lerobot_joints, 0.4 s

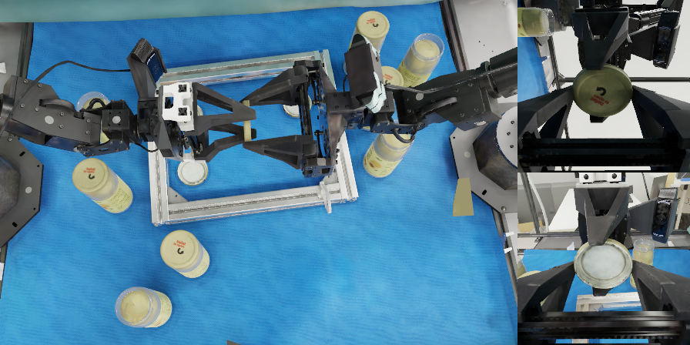R joints 0 -5 51 0 -45 1, -1 -14 246, -1 100 -1, 100 1 -1, 55. L joints 0 -3 47 1 -44 -91, -4 -2 248, 0 -100 0, 0 0 100, 54. Camera -255 -12 784, 32 -1 -95, -6 -100 -1
{"right_j1.pos": 0.0, "right_j2.pos": -5.1, "right_j3.pos": 50.7, "right_j4.pos": -0.4, "right_j5.pos": -45.4, "right_j6.pos": 1.3, "right_grip.pos": 87, "left_j1.pos": -0.1, "left_j2.pos": -3.3, "left_j3.pos": 46.6, "left_j4.pos": 0.5, "left_j5.pos": -43.6, "left_j6.pos": -90.6, "left_grip.pos": 85}

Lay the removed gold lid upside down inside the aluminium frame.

{"right_j1.pos": -0.1, "right_j2.pos": -6.3, "right_j3.pos": 51.6, "right_j4.pos": -0.5, "right_j5.pos": -45.5, "right_j6.pos": 1.3, "right_grip.pos": 64, "left_j1.pos": 0.0, "left_j2.pos": -3.5, "left_j3.pos": 47.1, "left_j4.pos": 0.3, "left_j5.pos": -43.8, "left_j6.pos": -90.4, "left_grip.pos": 100}
